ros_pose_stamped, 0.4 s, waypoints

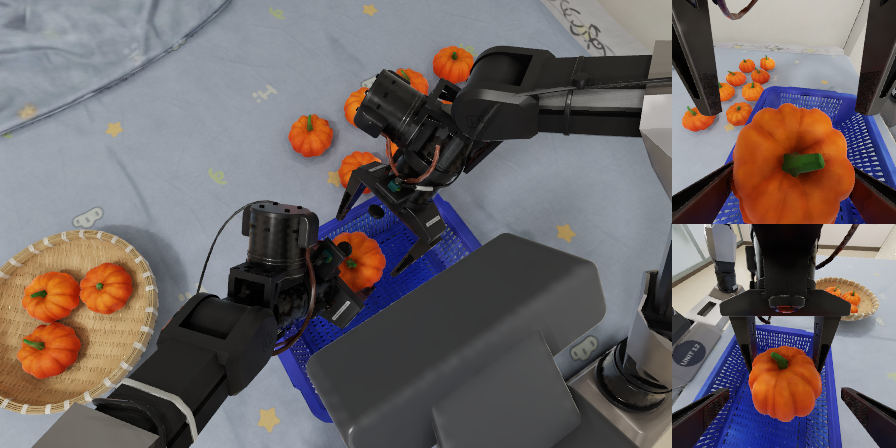R 308 -91 221, -9 56 -83, 99 16 0, 94. L 302 -53 180, 9 -63 -77, -99 -16 1, 74. Camera 176 46 747, 31 -20 -93, -54 -84 0
right_pose: {position: {x: 0.3078, y: -0.0909, z: 0.2214}, orientation: {x: -0.620, y: -0.727, z: -0.192, w: 0.224}}
right_gripper: {position: 0.0942}
left_pose: {position: {x: 0.3020, y: -0.0535, z: 0.1796}, orientation: {x: 0.716, y: -0.610, z: 0.256, w: 0.222}}
left_gripper: {position: 0.0739}

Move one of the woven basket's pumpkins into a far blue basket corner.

right_pose: {position: {x: 0.3055, y: -0.0711, z: 0.1905}, orientation: {x: -0.626, y: -0.723, z: -0.191, w: 0.221}}
left_pose: {position: {x: 0.3019, y: -0.0534, z: 0.1796}, orientation: {x: 0.716, y: -0.609, z: 0.257, w: 0.222}}
left_gripper: {position: 0.0337}
